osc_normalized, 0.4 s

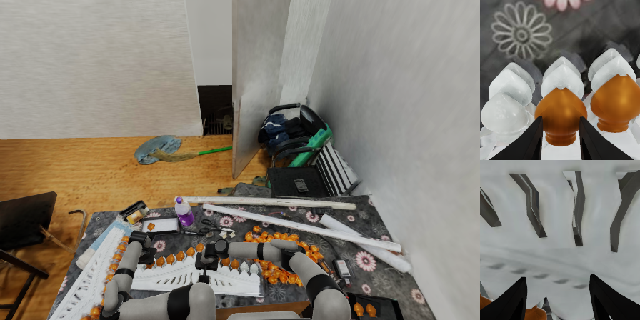R 325 197 66, 0 1 -100, 8 100 1, 48. L 357 484 72, 0 -1 -100, -7 -100 1, 27. Camera -60 74 1213, 69 -3 -73, -4 -100 1

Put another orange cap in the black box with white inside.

[0.002, 0.002, 0.005, 0.000, 0.000, 0.000, -0.06, 0.049, 0.009, 0.071, 0.030, -0.063, 0.032, 0.55]
